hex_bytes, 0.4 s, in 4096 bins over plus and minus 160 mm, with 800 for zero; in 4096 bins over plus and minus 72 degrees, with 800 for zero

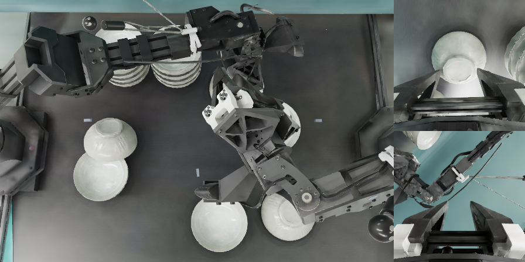R 42 471 206, -39 29 87, -69 -72 -7, 37. L 80 739 325, 0 100 0, 33 0 -94, 64. Camera 799, -1 96 26, 100 1 0

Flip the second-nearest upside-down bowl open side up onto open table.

8008008008008008006B28058007F5800800800000
